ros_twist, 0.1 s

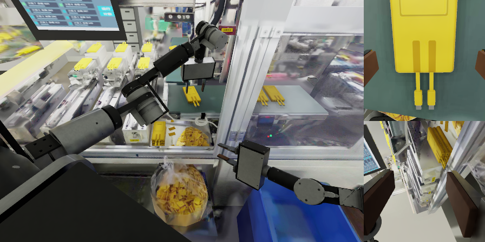R 555 117 200, 23 93 -29, -28 -22 -93, 40. L 787 365 267, 13 12 -98, 69 -72 0, 74. Base. Head 32 42. Camera 120 29 729, 63 39 -67, 53 -85 1

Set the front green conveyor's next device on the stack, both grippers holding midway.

right_twist: {linear: {x: 0.000, y: 0.000, z: 0.000}, angular: {x: 0.00, y: 0.00, z: 0.00}}
right_gripper: {position: 0.040}
left_twist: {linear: {x: -0.015, y: -0.011, z: -0.067}, angular: {x: 0.00, y: 0.00, z: 0.00}}
left_gripper: {position: 0.074}
cmd_vel: {linear: {x: 0.000, y: 0.000}, angular: {z: 0.00}}
head: {pan: 0.00, tilt: 0.00}
